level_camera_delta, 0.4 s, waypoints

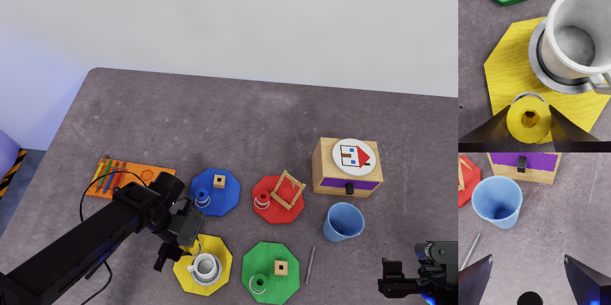R 324 583 103, -1 82 58, 100 0 2, 69. L -100 735 171, 39 91 -16, -38 0 -93, 35. Camera 782, -1 86 51, 100 1 0

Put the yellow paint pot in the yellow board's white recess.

R500501499500500500501 L500506502500500500489
